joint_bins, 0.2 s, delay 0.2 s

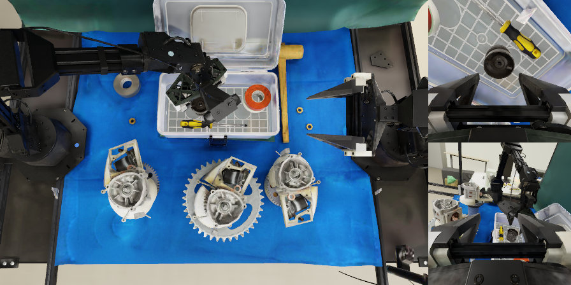R joints 0 -54 70 -1 -14 -10, 2 -182 276, 1 100 -2, 98 0 19, 63. L joints 16 20 3 0 68 69, 119 54 75, -1 1 -100, -60 80 2, 62. Camera -156 9 784, 21 0 -98, 0 -100 0

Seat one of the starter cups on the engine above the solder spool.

128 128 128 128 128 128 255 126 129 129 128 126 127 253
